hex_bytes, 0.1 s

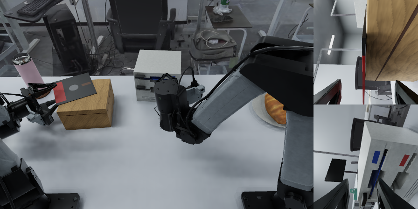R 27 415 516, -1 9 100, 20 98 -8, 38. L -357 470 524, 77 2 64, 0 100 -3, 67. Camera 563, -1 71 70, 100 2 0

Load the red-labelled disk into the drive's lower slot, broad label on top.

8EB7C97907E871E69E4CC7FD8007FA8007FE7F754A
